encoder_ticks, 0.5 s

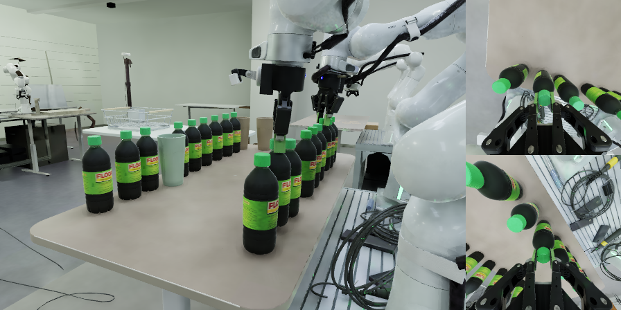R joints 6 -45 25 -151 23 114 143, 293 -198 191, 7 7 -100, -81 59 -1, 31. L joints -22 -51 4 -157 4 111 -39, 295 323 191, 7 -1 -100, 33 -94 4, 28. Camera 98 962 315, 42 -88 -22, -90 -43 1
2117,1532,2336,326,2309,3343,3679,31,1803,1473,2093,260,2089,3306,1606,28

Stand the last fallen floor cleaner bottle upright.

2116,1530,2346,310,2317,3363,3693,0,1809,1466,2081,237,2081,3331,1581,0
